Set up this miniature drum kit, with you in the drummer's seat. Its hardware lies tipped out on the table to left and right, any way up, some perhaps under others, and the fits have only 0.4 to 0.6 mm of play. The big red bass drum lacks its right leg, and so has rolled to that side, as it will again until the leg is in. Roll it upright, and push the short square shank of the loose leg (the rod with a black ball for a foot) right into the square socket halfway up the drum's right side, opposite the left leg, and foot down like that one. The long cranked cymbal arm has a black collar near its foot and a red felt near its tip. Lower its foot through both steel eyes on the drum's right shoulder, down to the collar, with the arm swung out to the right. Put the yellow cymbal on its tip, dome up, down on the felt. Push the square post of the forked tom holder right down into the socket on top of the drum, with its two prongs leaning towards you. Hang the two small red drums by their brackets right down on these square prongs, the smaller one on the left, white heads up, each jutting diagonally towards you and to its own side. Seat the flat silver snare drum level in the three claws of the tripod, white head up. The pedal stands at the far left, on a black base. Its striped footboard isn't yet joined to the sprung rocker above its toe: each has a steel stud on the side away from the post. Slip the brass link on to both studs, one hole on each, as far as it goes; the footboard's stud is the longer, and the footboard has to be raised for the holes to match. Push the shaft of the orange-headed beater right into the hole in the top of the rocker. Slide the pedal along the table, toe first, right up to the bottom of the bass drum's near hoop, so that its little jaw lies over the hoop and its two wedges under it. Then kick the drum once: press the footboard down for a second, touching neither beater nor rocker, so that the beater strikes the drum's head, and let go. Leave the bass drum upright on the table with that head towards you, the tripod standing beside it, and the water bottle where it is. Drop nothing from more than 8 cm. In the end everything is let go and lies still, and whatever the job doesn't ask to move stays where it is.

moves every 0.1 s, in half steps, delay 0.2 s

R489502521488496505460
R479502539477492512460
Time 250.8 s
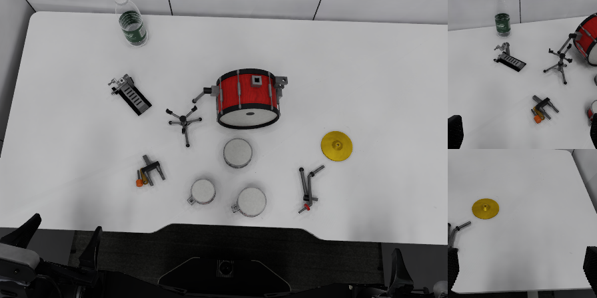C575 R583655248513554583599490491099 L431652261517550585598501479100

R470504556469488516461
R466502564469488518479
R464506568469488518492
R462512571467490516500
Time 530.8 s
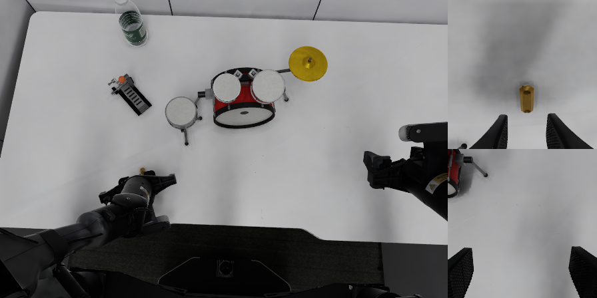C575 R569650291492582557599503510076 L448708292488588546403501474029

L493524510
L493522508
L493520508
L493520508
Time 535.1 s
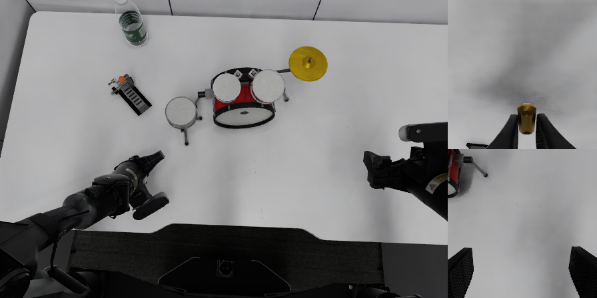C575 R569650291492582557599503510076 L444709300496590544416521450013

L510488529503472458490
L508486528503470458490
L506486528503470458490
L506484526503472458490
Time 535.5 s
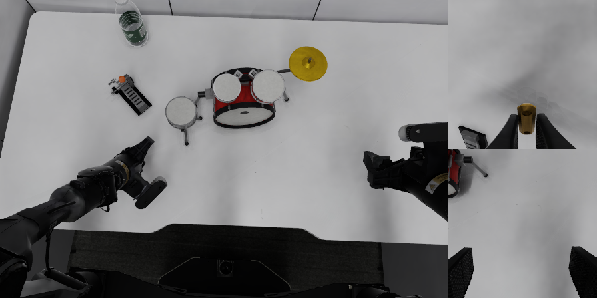C575 R569650291492582557599503510076 L444708304506589545433537436013

L504482526503470458490
L504480526501470456490
L502478524501470454490
L501478522499472454490
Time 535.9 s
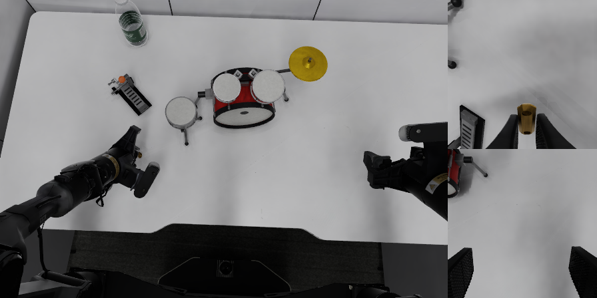C575 R569650291492582557599503510076 L442707308515586548454550426013

L501478520499474456490
L499476518499474456490
L497474516499474456490
L495472516497474456490
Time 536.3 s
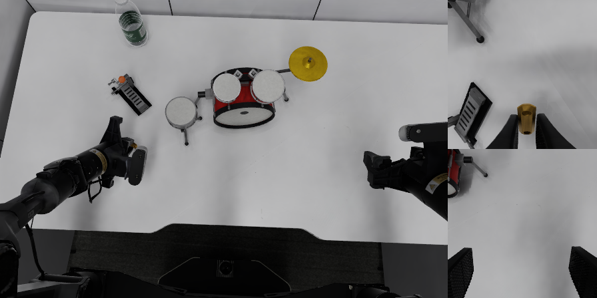C575 R569650291492582557599503510076 L440704312524582552481557420013

L495472514497476454490
L495470512497476454490
L495470508497476454490
L493470510497478454490
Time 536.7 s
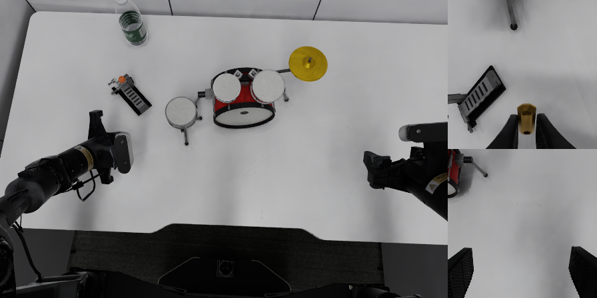C575 R569650291492582557599503510076 L437700315532576556508557418013

L491470513495478452490
L488478529493482452490
L487484543493484450490
L486498559491488452490
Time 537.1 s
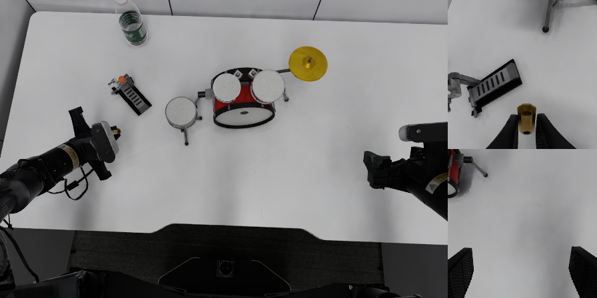C575 R569650291492582557599503510076 L433696318539569561534551421013

L484508567491490452490
L489508553492494462490
L487514549492496462490
L483522551491496460490
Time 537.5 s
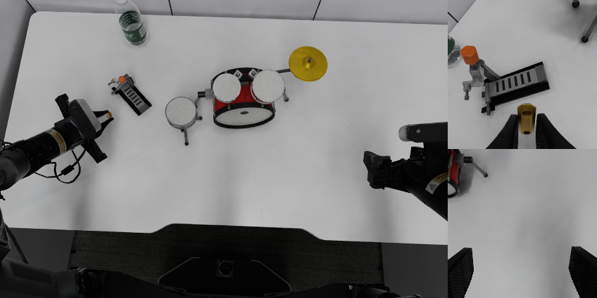C575 R569650291492582557599503510076 L428698328548562562552537423013

L487520543492498464490
L486522537492498466490
L488520531492498468490
L488520529492498468490
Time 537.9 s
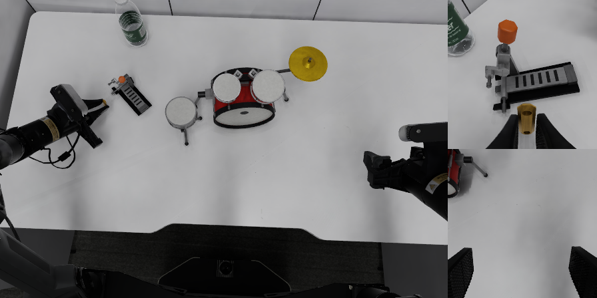C575 R569650291492582557599503510076 L423703337555557561561523424013

L495512518494500474490
L501508514495502478490
L507506514497502480490
L507504514497502482490
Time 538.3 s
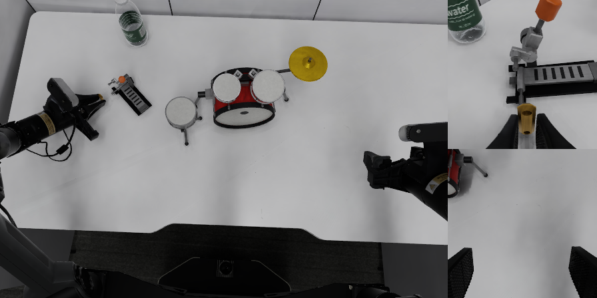C575 R569650291492582557599503510076 L419708342560552561566512426013

L509502509497502484490
L508498507499502484490
L512496507499504486490
L517494509499504488490
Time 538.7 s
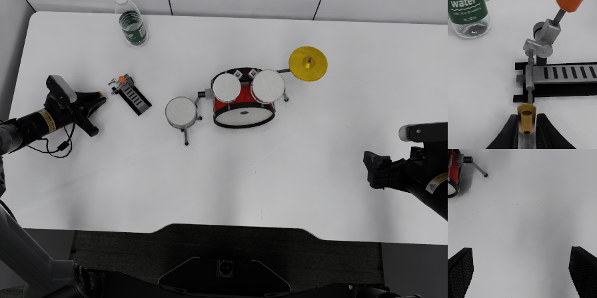C575 R569650291492582557599503510076 L418711345562550561567506426013

L521492509499504490490
L522490507501504492490
L520490503501504492490
L518490499501504492490
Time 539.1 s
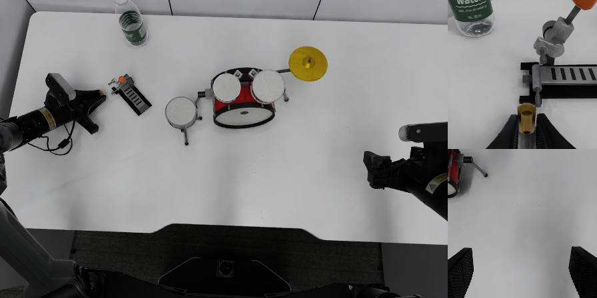C575 R569650291492582557599503510076 L418711347563549561568504427013

L516490499501504492490
L514490499501504492490
L514490499501504492490
L512490499500502494490
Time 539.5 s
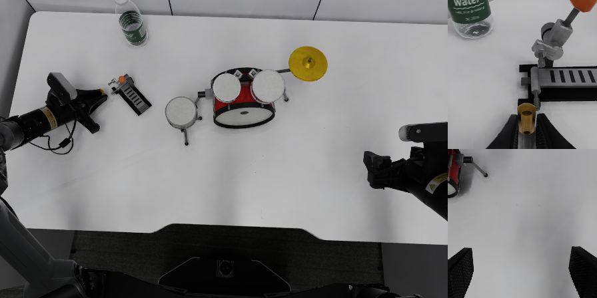C575 R569650291492582557599503510076 L419711347563548560568503426013

L510492499
L506494500
L502496500
hold
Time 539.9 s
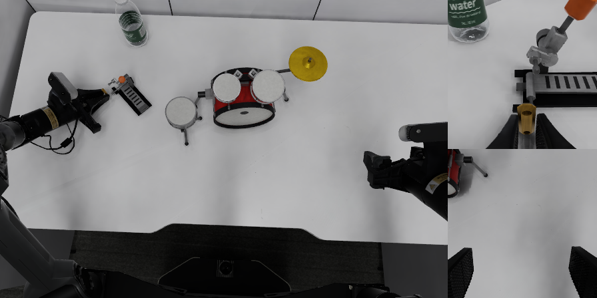C575 R569650291492582557599503510076 L421711347565547560567501426013

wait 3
L502496498502502500490
L506494496504502498490
L506496496
L506498498
L504500498
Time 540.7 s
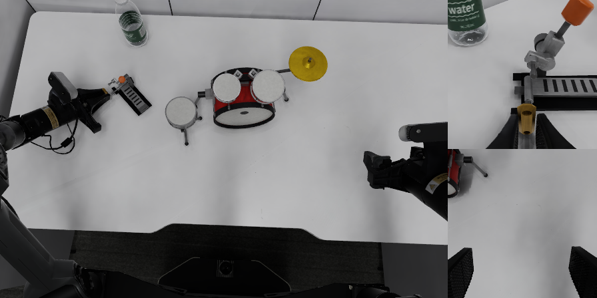C575 R569650291492582557599503510076 L421710347566546559566501425013

L504502498
L504502498
L504502498
L504502498
L502502498
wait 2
